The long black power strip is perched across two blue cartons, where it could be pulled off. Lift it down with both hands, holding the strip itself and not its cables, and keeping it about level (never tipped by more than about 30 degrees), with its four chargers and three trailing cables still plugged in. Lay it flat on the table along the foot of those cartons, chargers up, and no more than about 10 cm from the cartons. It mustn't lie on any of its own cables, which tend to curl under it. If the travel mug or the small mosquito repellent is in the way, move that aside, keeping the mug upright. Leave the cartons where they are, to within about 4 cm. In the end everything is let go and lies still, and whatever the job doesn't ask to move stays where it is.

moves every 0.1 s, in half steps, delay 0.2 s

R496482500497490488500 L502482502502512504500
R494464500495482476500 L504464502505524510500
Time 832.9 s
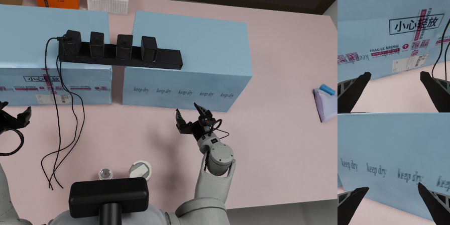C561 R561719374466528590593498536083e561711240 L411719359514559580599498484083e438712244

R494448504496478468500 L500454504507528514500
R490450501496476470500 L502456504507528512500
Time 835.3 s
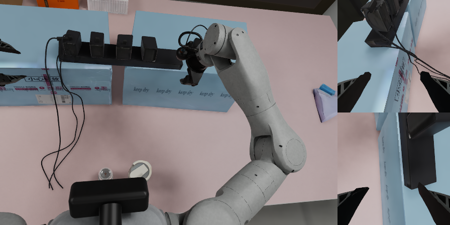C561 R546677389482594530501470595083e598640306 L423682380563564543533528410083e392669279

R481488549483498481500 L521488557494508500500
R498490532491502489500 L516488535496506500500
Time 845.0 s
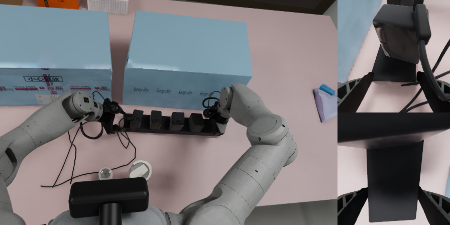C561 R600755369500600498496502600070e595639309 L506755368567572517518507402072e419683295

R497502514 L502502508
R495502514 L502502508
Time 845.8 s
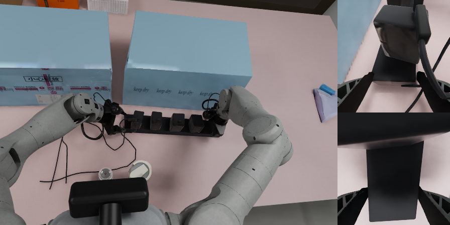C561 R601759369500600499496501600070e594641310 L507757369568571517517507402072e420684295

R491494512 L498502506
R493494512 L498502506
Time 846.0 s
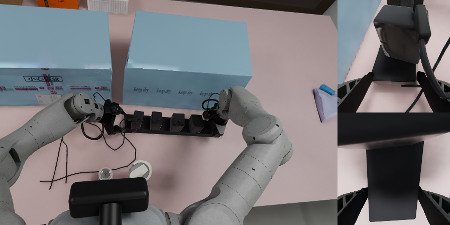C561 R601759369500600499496501600070e594641310 L507757369568571517517507402072e420684295

R493496510 L498502504
R494496508 L498502504
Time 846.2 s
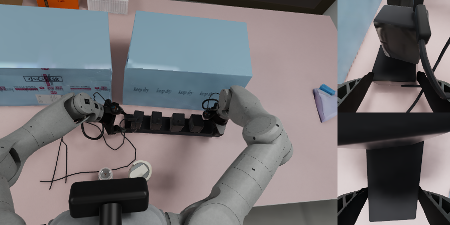C561 R601758369500600499496501600070e594641310 L507757369568571518518507402072e420684295

R494496506
R494498506
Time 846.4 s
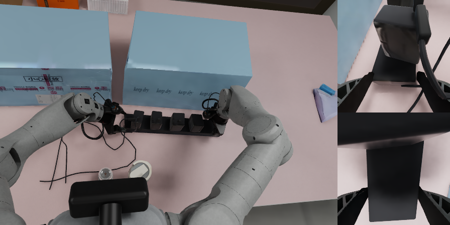C561 R601758370500600499496501600070e594641310 L507757369568571518518508402072e420684295

R496500504
R496500502
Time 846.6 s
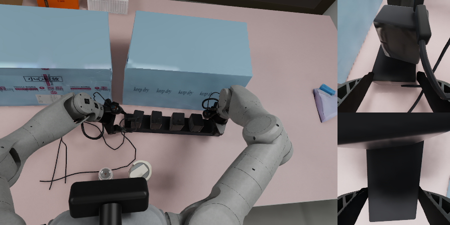C561 R601758370500600500496500600070e594641310 L506757369568571518518508402072e420684295

R496500502
R496500502
R496500502
R496500502
R496500502
R496500502
R496500502
R496500502
R496504502 L498506500
R496508502 L498510500
R496508502 L498512500
R496506500 L498512498
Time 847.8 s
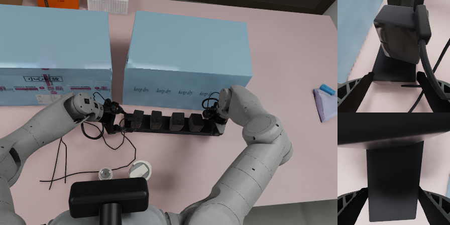C561 R600759370500600500496500600070e594641310 L506757370568571518518508402072e420684295

R496504498498500500514 L498512498498500500514
R496504498498500500513 L498512498498500502511
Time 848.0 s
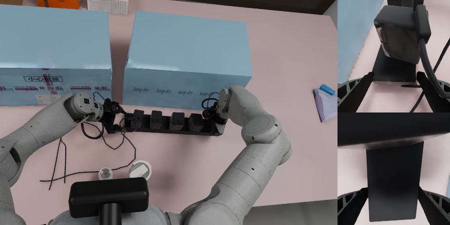C561 R601759371500600500496500600070e594642310 L507757370568571518518508402072e421684295

R498504498498500500511 L498512496498500502510
R513506491 L504500494
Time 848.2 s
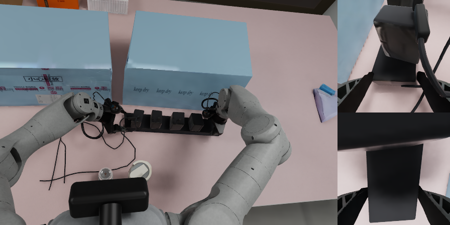C561 R598758372498600501495499600081e593642310 L506759370568571519519508402080e421684295

R512504493 L502500494
R508502494 L502500496
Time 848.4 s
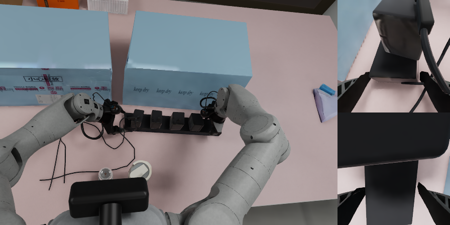C561 R598759372498600500496500600082e593642311 L506759370568571519519508402081e421684295

R506502496
R504474498 L482480497
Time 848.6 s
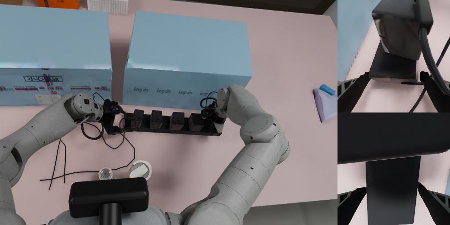C561 R599759371499600500496500600082e593642310 L506759370568571518519507402081e421684295

R502446500 L462460494
R504414498 L440436491
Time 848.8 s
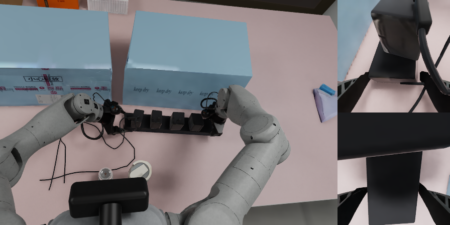C561 R599758370499600499496501600082e593641310 L506758369568571518518507402081e420684295

R508400492 L433420488
R515390491 L427412486
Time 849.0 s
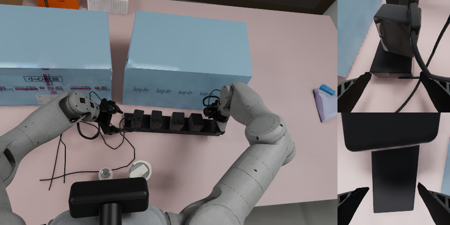C561 R600750370500600499496501600082e596636307 L500752367568571517518506402082e414681293

R513388491e544462440 L425410486
R506432496e530484460 L452446493
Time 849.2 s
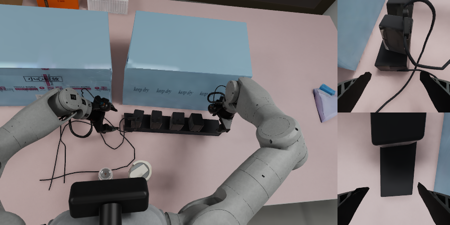C561 R602742369500600499496501600082e599631304 L495746366568571517518506402082e408679290

R492476506504500504500 L482480503e489500487
R494498502 Le502510494
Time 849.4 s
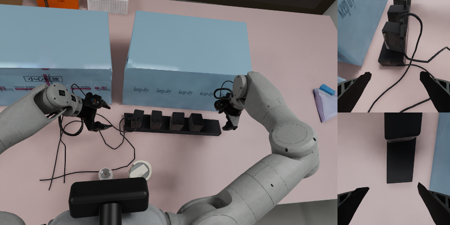C561 R604732367501600499497501600082e602628299 L489738365568571517518507402082e403675288

R496500502
hold
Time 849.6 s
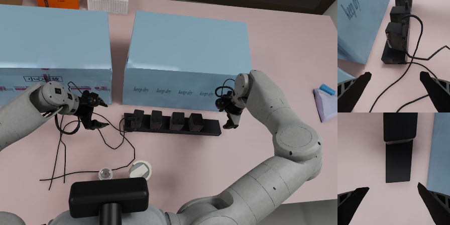C561 R604731368500600499496501600082e603628298 L487737365568571518518507402082e402675287

hold
hold
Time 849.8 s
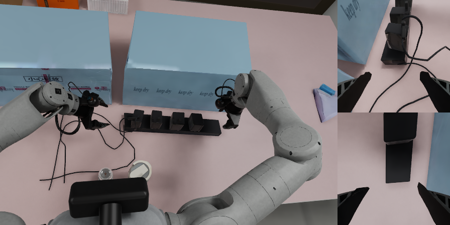C561 R604731368500600499496501600082e603628298 L487737365568571518518507402082e402676287

hold
hold
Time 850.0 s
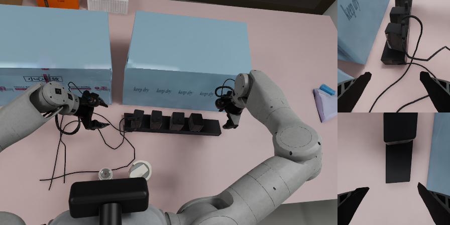C561 R604731368499600499496501600082e603628298 L487737365568571518518507402082e402676287

hold
hold
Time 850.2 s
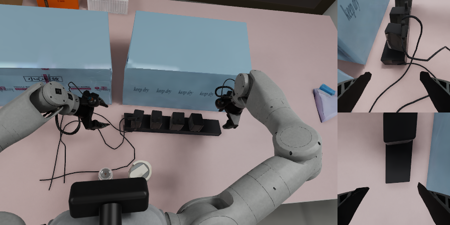C561 R604731368499600499496501600082e603628298 L487737365568571518518507402082e402676287

hold
hold
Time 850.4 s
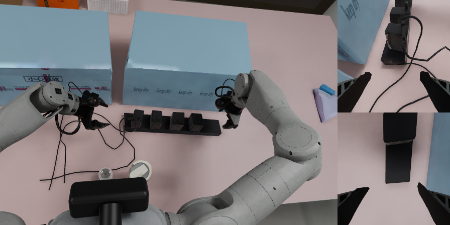C561 R603731368499600499496501600082e603628298 L487737365568571518518507402082e402676287

hold
hold
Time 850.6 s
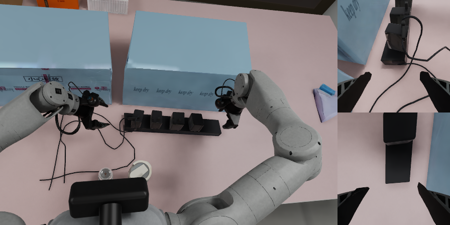C561 R603731368499600499496501600082e603628298 L487737365568571518518507402082e402676287

hold
hold
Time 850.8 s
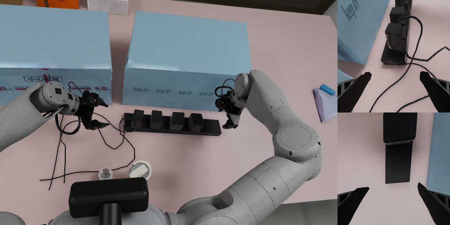C561 R603731368499600499496501600082e603628298 L487737365568571518518507402082e402676287

done
